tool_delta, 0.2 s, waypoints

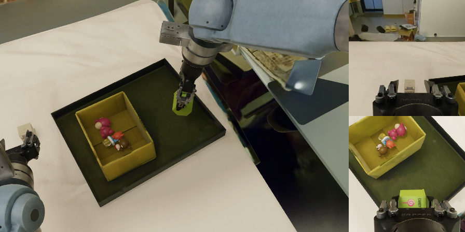R 13 743 529, -20 98 4, 12 -2 99, 51. L -367 722 408, -35 52 78, 91 0 41, 56. Camera 892, 0 84 54, 100 0 0

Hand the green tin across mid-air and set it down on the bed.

R505497493499500503459 L501501500500500500501
